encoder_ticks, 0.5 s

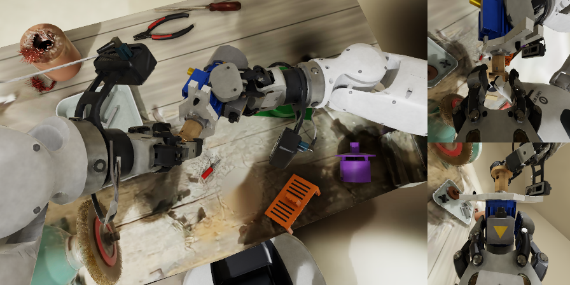R joints 23 -56 -31 -83 -63 13 -44, 498 40 259, 10 99 8, 20 -9 97, 65. L joints -74 -67 72 -90 -91 -24 -60, 436 106 286, 7 -63 -77, -47 -70 53, 44. Camera 344 107 703, 19 -11 -98, -31 -95 4
2313,1415,1698,1103,1326,2197,1546,65,1203,1287,2864,1028,1013,1773,1361,44

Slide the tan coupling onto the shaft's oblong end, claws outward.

2312,1414,1699,1102,1326,2197,1546,24,1263,1328,2852,1062,935,1779,1313,0
